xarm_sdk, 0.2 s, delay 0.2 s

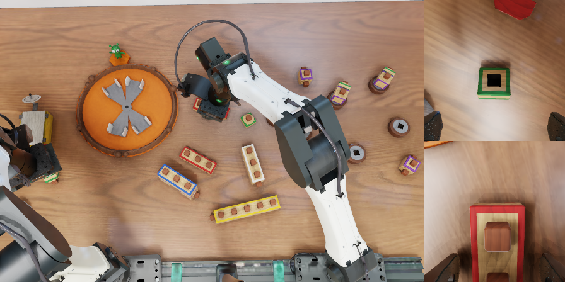R 417 36 14, 9 25 -96, 94 -33 0, 57. L 227 435 79, 9 4 -100, 44 -90 0, 76. Camera 23 33 887, 32 0 -95, -1 -100 0
right.set_servo_cartesian([416.8, 35.9, 14.3, 179.8, -15.3, 70.9])
right.set_gripper_position(537)
left.set_servo_cartesian([227.0, 435.1, 78.7, 179.8, -5.6, 26.1])
left.set_gripper_position(710)

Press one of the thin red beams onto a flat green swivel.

right.set_servo_cartesian([416.2, 37.6, 14.3, 179.9, -15.5, 71.0])
right.set_gripper_position(0)
